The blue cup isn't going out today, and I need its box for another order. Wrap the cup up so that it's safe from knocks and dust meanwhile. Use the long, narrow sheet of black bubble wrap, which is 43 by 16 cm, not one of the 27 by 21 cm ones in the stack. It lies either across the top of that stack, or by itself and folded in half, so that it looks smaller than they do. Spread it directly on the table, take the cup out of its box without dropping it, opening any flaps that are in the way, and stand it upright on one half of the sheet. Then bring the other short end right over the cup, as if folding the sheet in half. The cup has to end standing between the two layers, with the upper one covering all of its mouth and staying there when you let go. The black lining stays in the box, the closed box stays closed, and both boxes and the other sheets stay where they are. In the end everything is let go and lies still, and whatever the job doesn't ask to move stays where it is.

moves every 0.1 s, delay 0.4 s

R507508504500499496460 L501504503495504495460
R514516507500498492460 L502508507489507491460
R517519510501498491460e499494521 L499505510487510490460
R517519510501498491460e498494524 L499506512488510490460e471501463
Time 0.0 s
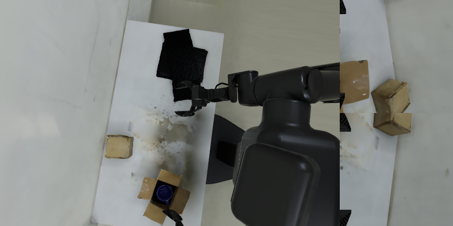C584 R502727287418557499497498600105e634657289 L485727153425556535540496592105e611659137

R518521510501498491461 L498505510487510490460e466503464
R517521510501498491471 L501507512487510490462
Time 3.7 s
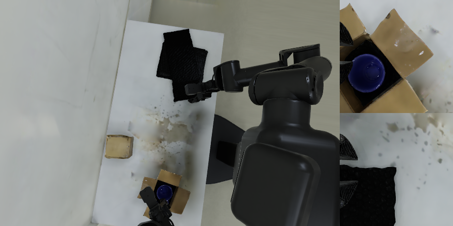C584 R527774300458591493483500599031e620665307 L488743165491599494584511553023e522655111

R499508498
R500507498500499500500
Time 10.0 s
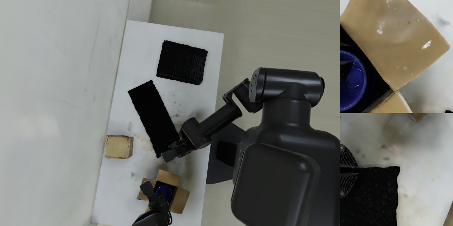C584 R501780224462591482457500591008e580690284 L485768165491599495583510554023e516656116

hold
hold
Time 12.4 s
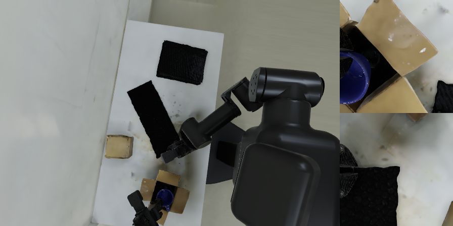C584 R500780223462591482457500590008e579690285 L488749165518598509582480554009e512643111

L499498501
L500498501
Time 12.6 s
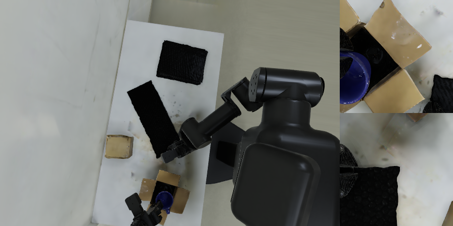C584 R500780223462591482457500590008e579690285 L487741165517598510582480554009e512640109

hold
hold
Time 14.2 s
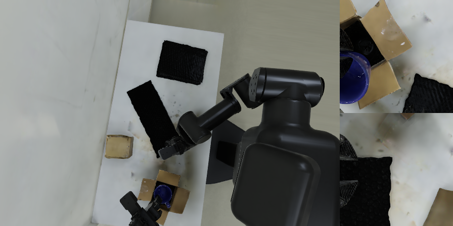C584 R498768230463591482457501590030e578689291 L487734178513598515568480571009e511641111

R489497523 L502500513500492500491
R489497527 L504500519500489499491
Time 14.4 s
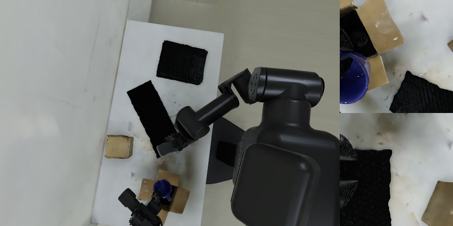C584 R495767236463591482457500590030e577688295 L487733181512598516561480577009e510641112

R485496535 L504500521500489499491
R484495534 L504500521501490499491
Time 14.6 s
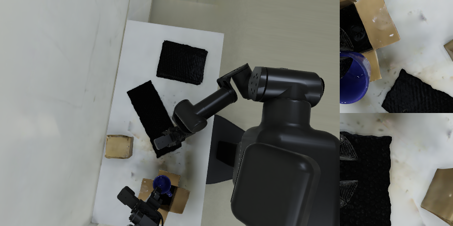C584 R493766241462591482457500591030e576688298 L486733184511598516557480580009e510642112

R484495534 L504499522501489499491
R485496534 L504499521500489499491
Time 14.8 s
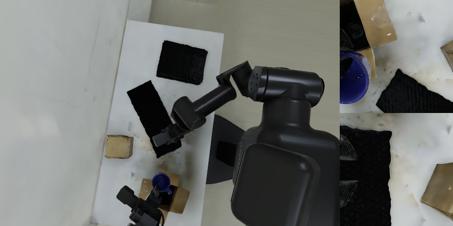C584 R492766245463591482457501590030e575687301 L486733187510598517551480584009e510642112

R486497534 L504500521500489500491
R485497534 L504502522501488500491
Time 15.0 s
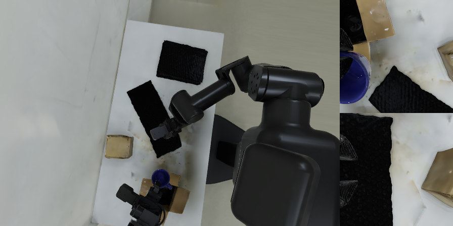C584 R488765253463591482457501590030e574685306 L486732192508598518543480588009e510644113

R485497534 L505502521501489499491
R485497533 L505505523500491499491
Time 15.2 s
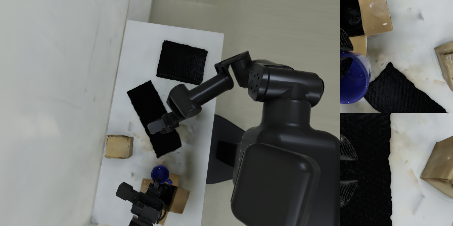C584 R486764258463591482457500590030e573684309 L486732195507598519537480591009e510645114

R485497534 L503507526500492499491
R485496534 L504508525501493499491
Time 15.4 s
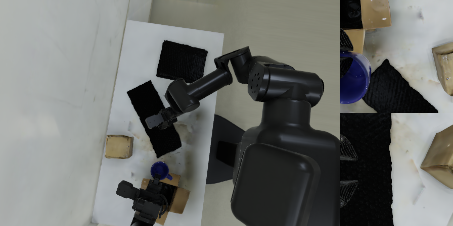C584 R483764266463591482457500590030e571681314 L486732200505598520527480594009e510647115

R486496533 L504515525501496500491e500521518
R486497533 L504522527e498524524
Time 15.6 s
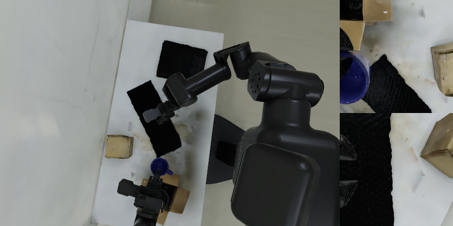C584 R481763270463591482457500590030e570680317 L486732203504598520521480596009e510649116

R486497534 L505523530
R485496535 L503519522
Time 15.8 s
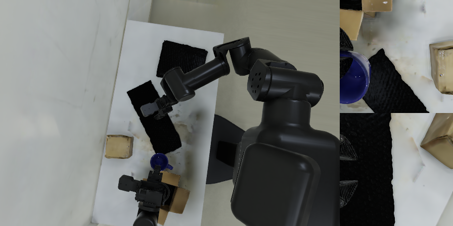C584 R478763277463591482457500590030e568677320 L487733208503598520516479597009e509652119

R485496536 L503516516
R485497536 L502515513
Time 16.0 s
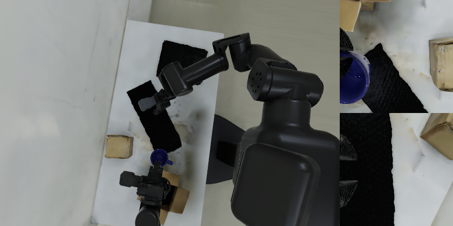C584 R475762284463591482457501590030e567675324 L487738215502598521514479597009e509656123

R486498535 L502514514
R486498534 L502514514
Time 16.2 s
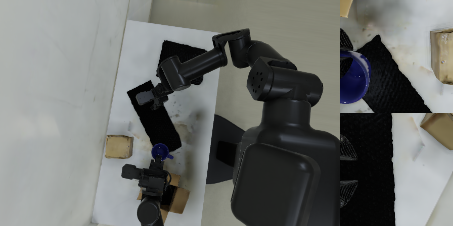C584 R472761291463591482457501590030e565672327 L488741220502598521514479597009e508660128

R487497533 L502513514
R492498521 L502510508
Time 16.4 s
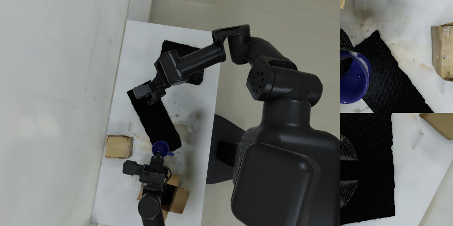C584 R469761298462591482457500590030e564670329 L488744222502598521514479597009e508661131

R494499516 L502511510
R494499514 L501513512
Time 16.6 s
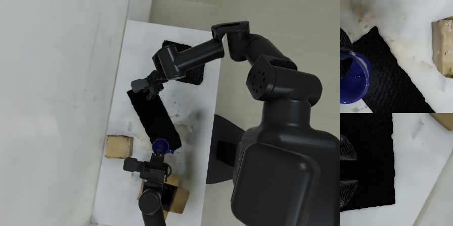C584 R466760304462591482457500590030e562668331 L488746225502598521514479597009e507663133

R494499517 L503513514
R494499514 L502511510
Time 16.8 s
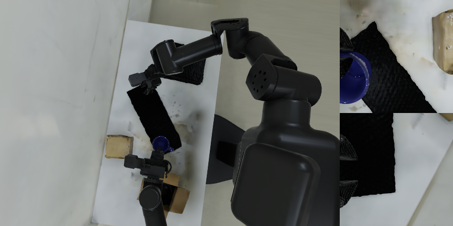C584 R465760309462591482458500591030e561667332 L488748227502598521514479597009e507664135

R496500510 L502509508
R497499508 L502508507
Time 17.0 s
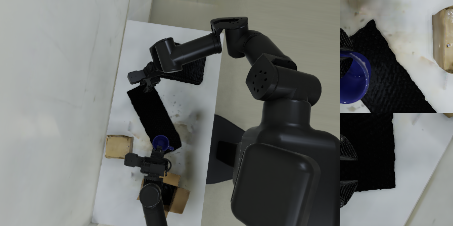C584 R464760311462591482457500591030e560666332 L488749229502598521514479597009e507665137

R498499507 L502507506
R498500506 L502506505
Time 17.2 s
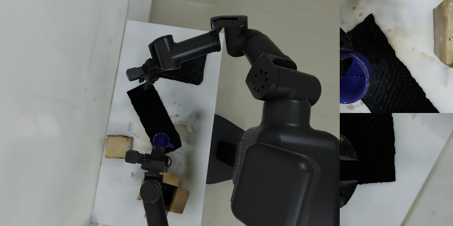C584 R462760315462591482458500591030e559665333 L488752232502598521514479597009e506666140

R497500506 L501506505
R498500506 L501506505
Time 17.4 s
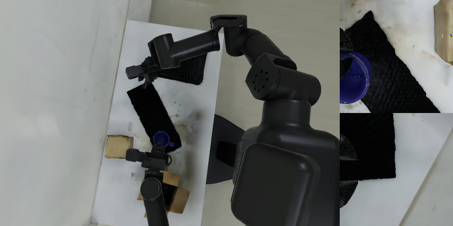C584 R461759316462591482458500591030e558664333 L488753233502598521514479597009e506667142

R498499505 L502506505
R499500503 L502504503
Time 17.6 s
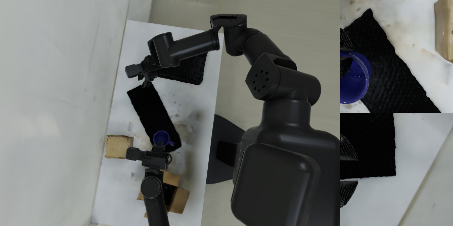C584 R461759317462591482458500591030e558664333 L488754234503598521514479597009e506667142

L502502501
hold
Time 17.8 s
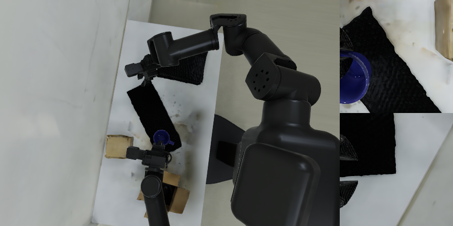C584 R460759319462591482458500591030e558664334 L488755235502598521514479597009e506668144

hold
hold
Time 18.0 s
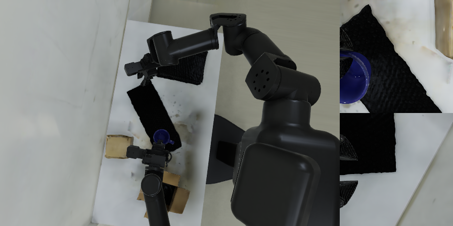C584 R460759320462591482458500591030e557664334 L488756235503598521514479597009e506668144

hold
hold
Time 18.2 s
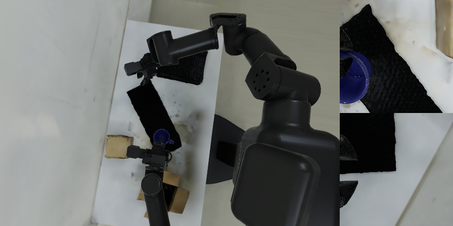C584 R460759320462591483458500591030e557664333 L488756235503598521514479597009e506668145

R494513497499499500500 L500511500
R488527495499498500500 L500520500
R488533493 L502524498
R493521496 L502515499
R495517498 L501510499
R494518499501499500500 L500508500
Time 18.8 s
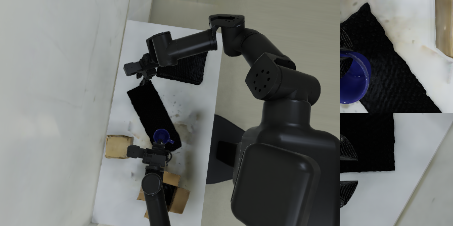C584 R458762319462591482457500590030e555665332 L488758236502598522514478597009e506668145

R496519497 L501509499
R496515498 L501507500
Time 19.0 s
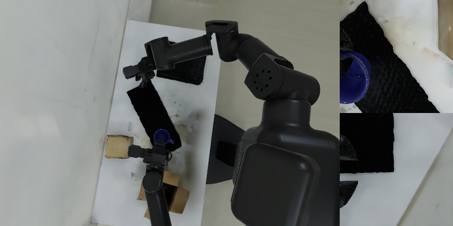C584 R456768318462591481456501590030e552667328 L488762235502598521513479597009e507669146

R497512499 L501506500
R498508499 L500504500
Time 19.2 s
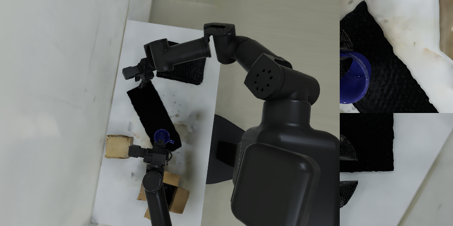C584 R455771318462591481456500590030e550668326 L488764235502598521513479597009e507670147

R499505499 L501505499
R499504500 L501506500
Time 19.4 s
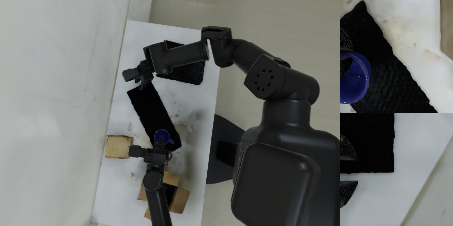C584 R454776317463591481455500589030e547670323 L488766235502598521513479597009e507670148

R500504499 L501507500
R500504499 L501507500
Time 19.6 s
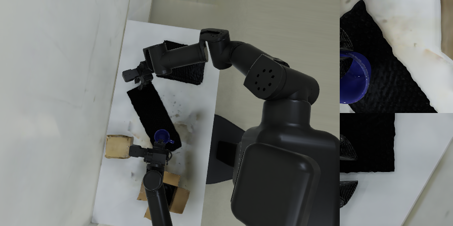C584 R454777317463591481455500589030e546670322 L488767235502598521513479597009e507670148

R500504500 L500507499
R500504499 L501506499
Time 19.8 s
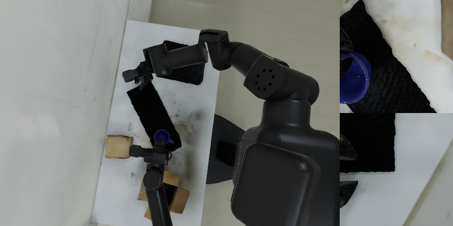C584 R453778317463591481455500589030e546670322 L488768235502598521513479597009e507671148

R500502500 L501503500
hold
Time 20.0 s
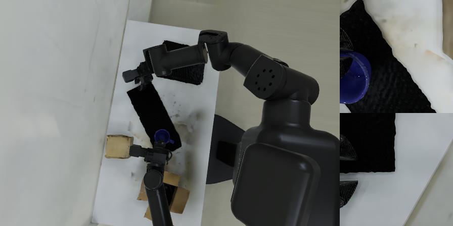C584 R453779317463591481455500589030e545671321 L488769235502598521513479597009e508671149

hold
hold
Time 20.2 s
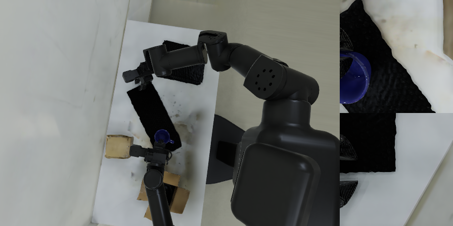C584 R453780317463591481455500589030e545671321 L488770235502598521513479597009e508671149

hold
R500500499500500500470 L500500500499500499514
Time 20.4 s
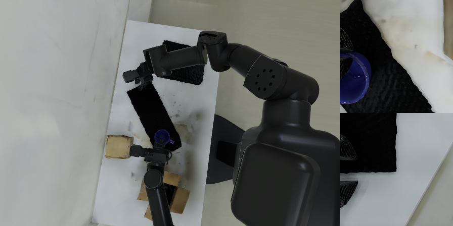C584 R453780317463591481455500589030e545671320 L488771235502598521513479597009e508671150

R500500499500500500470 L500500500500500499514
R500500499500500500479 L500500500500500500513
R500500500500500500493 L499500498500500501506
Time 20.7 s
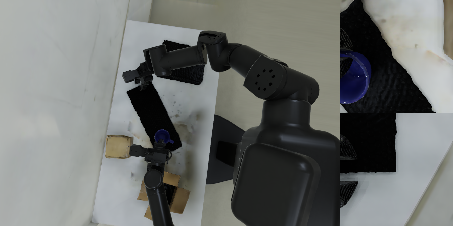C584 R453780317463591481455500589030e545671320 L488771235502598521513479597009e508671150

R500500500500500500493
R500500500500500500493
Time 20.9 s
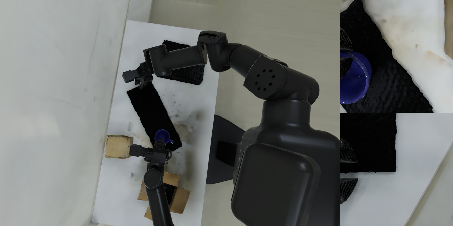C584 R453780317463591481455500589015e545671320 L489771235503598521513479597013e508671150

hold
hold
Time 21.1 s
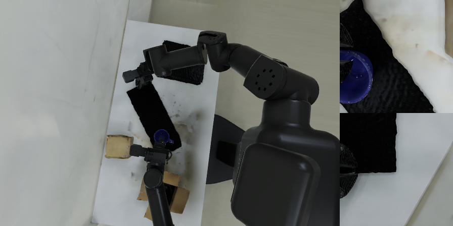C584 R453780317463591481455500589009e545671320 L488771235503598521514479597021e508671150

R501493498 L500486497
R502486496 L499471494
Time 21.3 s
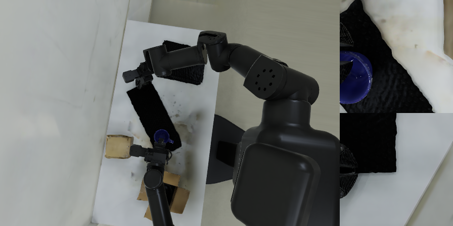C584 R453780317463591481455500589009e545671320 L488771235503598521514479597022e508671150

R502487496 L496473496
R503488496 L497473495
